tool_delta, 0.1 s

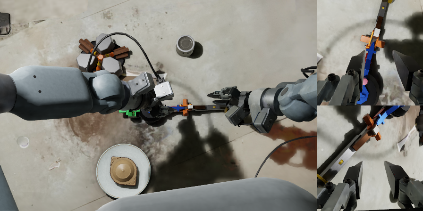R 171 1125 257, -63 75 22, -59 -64 50, 32. L 41 1088 230, 58 81 7, 31 -14 -94, 38. Camera 1204, 0 98 20, 100 0 0

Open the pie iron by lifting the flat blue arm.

R502499501504493516501 L489494510498494517501
